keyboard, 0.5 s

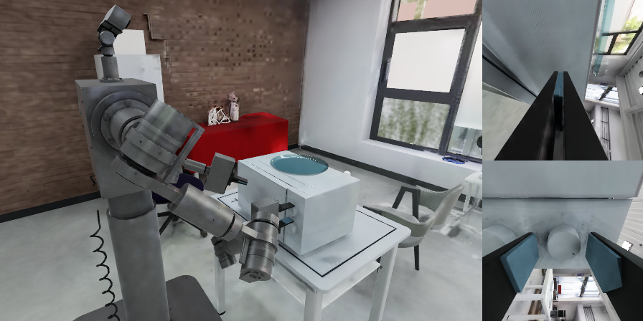R 172 520 871, 85 -1 53, -1 -100 0, 52. L 12 473 1042, 94 34 6, 34 -94 0, 0. Base. Camera 705, 0 34 94, 100 0 0

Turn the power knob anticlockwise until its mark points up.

R> d4 f1 w2 x1 L> a3 r2
